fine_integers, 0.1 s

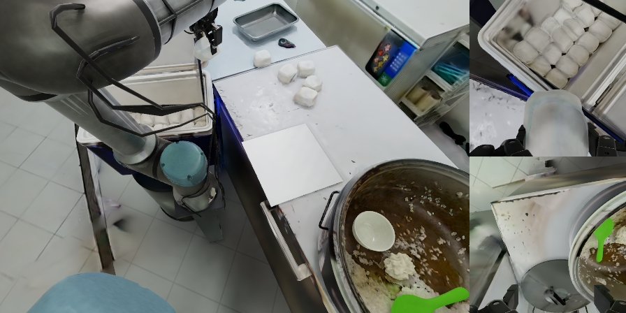R 378 -370 684, 48 -2 -88, 1 100 -2, 88. L 142 718 496, 0 -1 -100, -54 84 -1, 64. Camera 62 2 1009, 12 47 -88, 97 -24 0
37751,-36964,68376,5,26417,-265,8759,14177,71752,49643,-8903,30121,-114,6417

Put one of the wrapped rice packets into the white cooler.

37751,-36964,68377,5,26417,-265,8760,1565,69219,52559,-14601,27788,-81,2406
